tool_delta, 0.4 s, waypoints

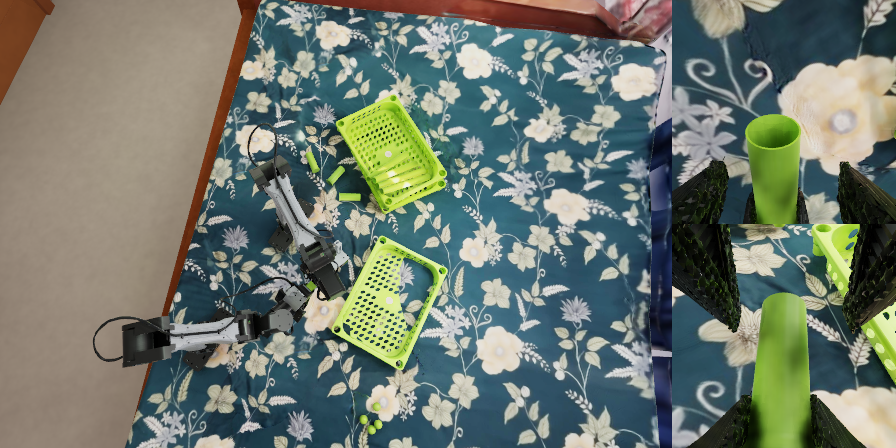R -87 1148 134, 60 49 63, 72 0 -69, 29. L -50 1125 167, -3 100 -7, 70 -3 -71, 56. Camera 1265, 0 96 29, 100 0 0

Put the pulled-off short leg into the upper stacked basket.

R500500500500500500471 L497496527504502499501
